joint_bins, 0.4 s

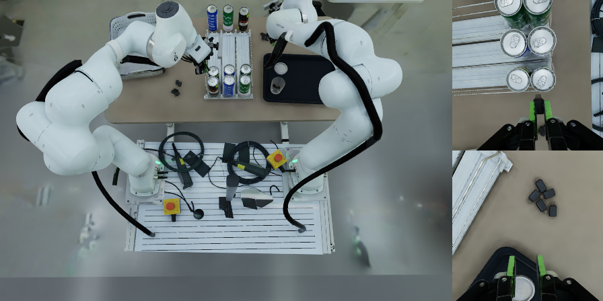R joints 22 7 -8 -119 6 133 -21, 573 -245 94, 9 10 -99, 54 -84 -4, 28. L joints -37 -24 -2 -134 -11 121 58, 349 86 218, 5 -23 -97, -100 3 -6, 13. Camera -242 6 1151, 24 0 -97, -1 -100 0

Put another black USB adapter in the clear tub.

117 156 133 162 142 123 59 84 123 146 115 151 130 130 109 0
